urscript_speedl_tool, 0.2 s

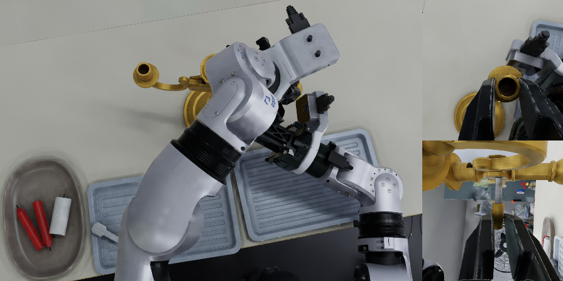R 47 695 191, -88 -25 41, -27 96 2, 10. L 105 661 230, 47 86 21, 41 0 -91, 20. Camera 822, 0 97 23, 100 0 0

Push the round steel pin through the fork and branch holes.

speedl(in_tool([0.002, -0.002, -0.001, 0.01, 0.00, 0.00]), a=5) # right
rq_move(255) # right
speedl(in_tool([0.000, 0.000, 0.000, 0.00, 0.00, 0.00]), a=5) # left
rq_move(235) # left
